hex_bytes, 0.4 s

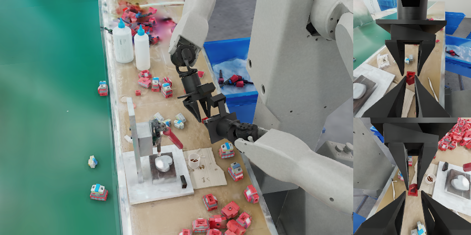R 90 900 905, 34 73 -59, -86 0 -50, 33. L 104 897 882, -45 47 76, 86 0 51, 18. Camera 1027, 0 71 71, 100 0 0

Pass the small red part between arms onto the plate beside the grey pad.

79582E66F83D7E9794A027AF7846A8800800800E0E
